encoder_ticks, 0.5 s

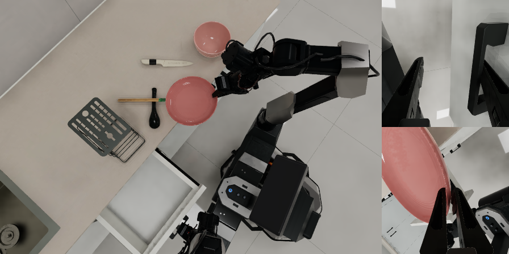R joints 19 76 -67 49 10 73, 226 -237 130, 46 33 -82, -65 -51 -57, 5. L joints -73 115 -8 -13 27 -156, 103 230 -148, 38 19 -91, 92 -18 35, 61. Camera 174 37 802, 11 -20 -97, -88 -47 0
2259,2909,1282,2605,2162,2882,5,1218,3354,1952,1904,2357,268,61

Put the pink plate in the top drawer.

2526,3120,1277,2429,2213,2886,0,1218,3354,1952,1904,2357,268,60
